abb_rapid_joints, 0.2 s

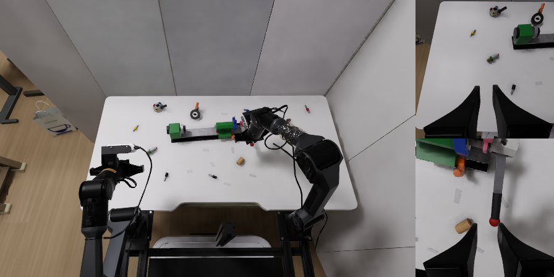R joints 26 106 -70 -4 53 11, 329 -155 107, 8 1 -100, 30 -95 1, 26. L joints 6 31 -35 -2 57 3, 168 317 258, 64 3 -77, 5 -100 0, 16. Camera -126 32 1012, 46 0 -89, 0 -100 0
T_ROB_R: MoveAbsJ [26.1,106.5,-70.1,-4.4,53.1,10.9], vmax, fine, tool0;
T_ROB_R: g_MoveTo 25.6;
T_ROB_L: MoveAbsJ [5.8,31.1,-34.5,-2.5,57.3,3.0], vmax, fine, tool0;
T_ROB_L: g_MoveTo 15.8;

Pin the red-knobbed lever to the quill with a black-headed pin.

T_ROB_R: MoveAbsJ [34.1,95.6,-50.2,-9.4,29.4,9.7], vmax, fine, tool0;
T_ROB_R: g_MoveTo 46.3;
T_ROB_L: g_MoveTo 16.5;
